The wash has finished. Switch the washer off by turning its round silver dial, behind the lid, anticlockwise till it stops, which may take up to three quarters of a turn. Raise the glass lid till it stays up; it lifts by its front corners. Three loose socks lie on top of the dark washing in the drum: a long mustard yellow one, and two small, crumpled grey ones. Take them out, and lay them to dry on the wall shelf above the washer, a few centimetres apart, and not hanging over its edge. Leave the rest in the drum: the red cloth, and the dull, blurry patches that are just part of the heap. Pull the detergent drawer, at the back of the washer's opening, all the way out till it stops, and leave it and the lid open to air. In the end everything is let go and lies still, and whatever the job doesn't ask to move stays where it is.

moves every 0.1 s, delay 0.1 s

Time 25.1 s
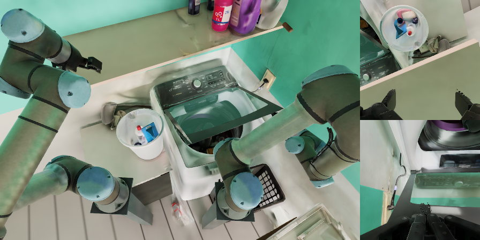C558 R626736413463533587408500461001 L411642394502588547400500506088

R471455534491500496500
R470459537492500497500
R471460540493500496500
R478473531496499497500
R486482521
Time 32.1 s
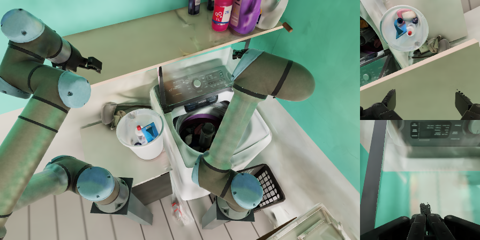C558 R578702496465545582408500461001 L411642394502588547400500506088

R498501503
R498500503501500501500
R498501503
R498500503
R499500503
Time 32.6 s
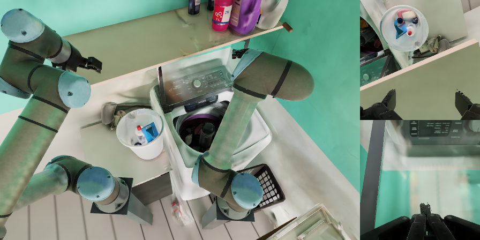C558 R578702497465544582408499461001 L411642394502588547400500506088

R499500503
R499501502
hold
hold
hold
R501500497500500500540
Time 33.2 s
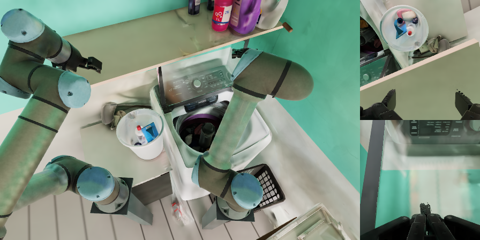C558 R577702498465544582408499461001 L411642394502588547400500506088

R502499495500500500540
R503498493500500500540
R504496493500500500540
R503497493500500500540
R503497494500500500540
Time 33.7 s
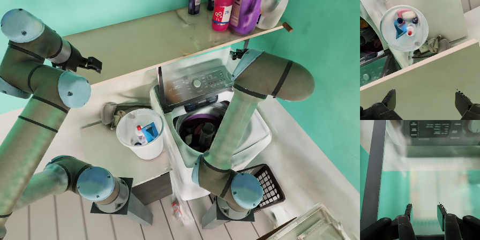C558 R578702496465545582408499461047 L411642394502588547400500506088

R502497495500500500535
R503497496500500499522
R502498496500500500508
R502498496
R502498496
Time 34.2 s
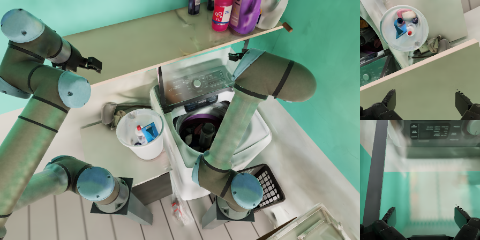C558 R579702494465545582408499461088 L411642394502588547400500506088

R502497497
R502497497
R502497497
R502498496
R502498497
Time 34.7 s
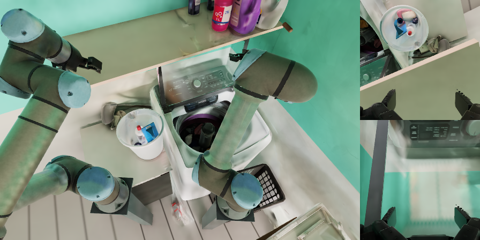C558 R579702493465545582408499461088 L411642394502588547400500506088

R501498497
R501497497
R501498496
R502498497
R502498497
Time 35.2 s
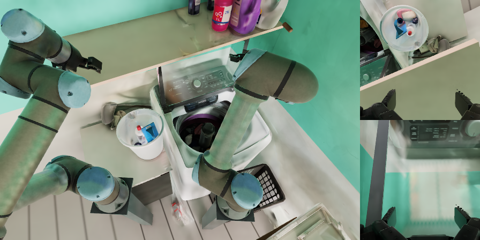C558 R580702492465545582408499461088 L411642394502588547400500506088

R501497498
R501498498
hold
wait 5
R496507499498501499500
R486530494492502499500
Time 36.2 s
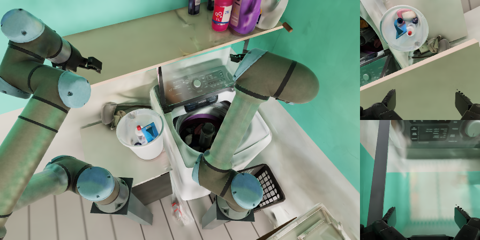C558 R580701491465545582408499461088 L411642394502588547400500506088

R471562483483503498500
R457593467475503496500
R448614447468503493500
R444624425463502489500
R464581446475501492500
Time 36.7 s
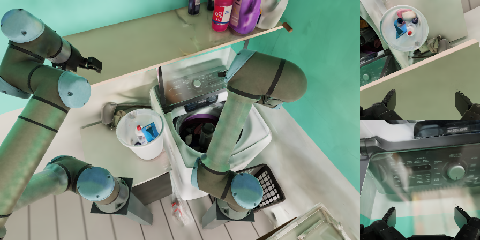C558 R564735478472572564406492467088 L411642394502588547400500506088

R466577433475499489500
R468576417473497487500
R471566425476497488500
R481552427479495488500
R485545425479494488500
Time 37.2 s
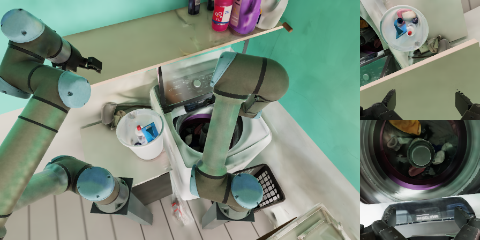C558 R549768447484594530406495468088 L411642394502588547400500506088

R484548411476493486500
R493527443485495490500
R497512474494498495500
R499504493
R499502499
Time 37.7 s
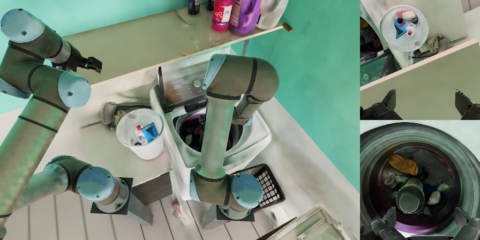C558 R544782421498600505408500461088 L411642394502588547400500506088

R500502499
hold
hold
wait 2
R496506505
R487521517500502501500
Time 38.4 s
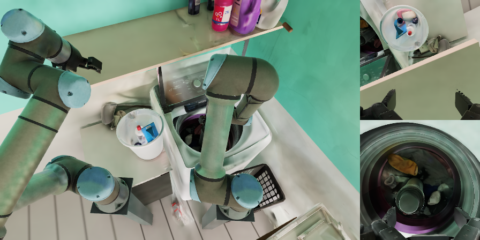C558 R544783420498600505408500461088 L411642394502588547400500506088

R473543532501504502500
R460565541501506503500
R449582541501507503500
R444589533501508503500
R445588522501507503500
